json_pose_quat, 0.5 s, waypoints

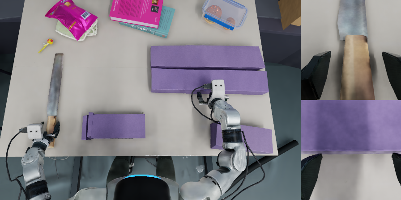R 386 -280 46, 62 2 -79, 1 -100 -1, 83. L 237 395 21, 83 1 -56, 3 -100 3, 61. Camera 151 7 854, 24 -4 -97, 2 -100 4
{"right": {"position": [0.386, -0.280, 0.046], "rotation": [0.008, -0.945, -0.002, -0.326], "gripper": 0.083}, "left": {"position": [0.237, 0.395, 0.021], "rotation": [0.006, 0.883, 0.022, 0.468], "gripper": 0.061}}

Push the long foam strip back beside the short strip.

{"right": {"position": [0.406, -0.278, 0.048], "rotation": [0.008, -0.943, -0.007, -0.333]}, "left": {"position": [0.245, 0.395, 0.016], "rotation": [0.000, 0.885, 0.013, 0.466], "gripper": 0.062}}
